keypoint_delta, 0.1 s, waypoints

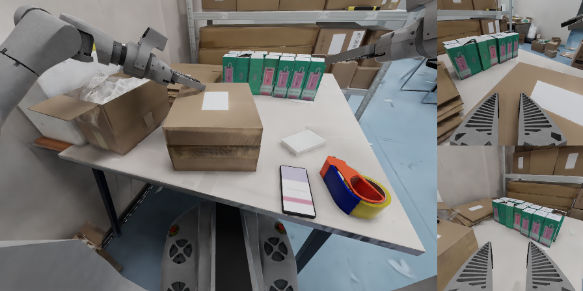R 347 133 551, -33 43 84, 93 -1 37, 72. L -76 224 620, 76 50 43, 49 1 -87, 43. Base. Camera 1162, -1 63 78, 100 2 0

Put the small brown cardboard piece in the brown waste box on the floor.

R496507501506502502497502498 L500501500502500496498500504 B499500501
